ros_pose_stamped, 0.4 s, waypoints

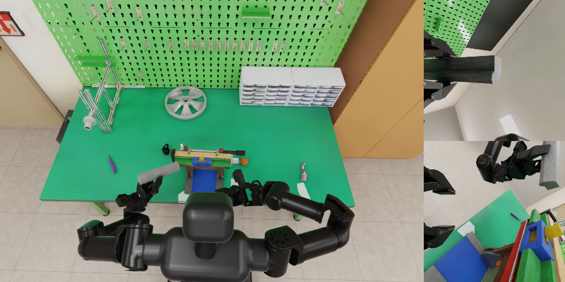R 311 -22 202, 14 87 -47, 79 -38 -48, 53. L 335 237 379, 36 -51 79, -80 -60 -3, 37. Camera -151 -29 1428, 54 2 -84, 4 -100 0
right_pose: {position: {x: 0.3111, y: -0.0216, z: 0.2023}, orientation: {x: -0.781, y: -0.352, z: -0.282, w: 0.432}}
right_gripper: {position: 0.0529}
left_pose: {position: {x: 0.3355, y: 0.2374, z: 0.3786}, orientation: {x: 0.287, y: -0.157, z: 0.848, w: 0.417}}
left_gripper: {position: 0.0366}

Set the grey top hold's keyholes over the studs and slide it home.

right_pose: {position: {x: 0.3199, y: 0.0088, z: 0.2623}, orientation: {x: -0.715, y: -0.463, z: -0.364, w: 0.377}}
right_gripper: {position: 0.0535}
left_pose: {position: {x: 0.3309, y: 0.2272, z: 0.3936}, orientation: {x: 0.297, y: 0.001, z: 0.846, w: 0.442}}
left_gripper: {position: 0.0241}
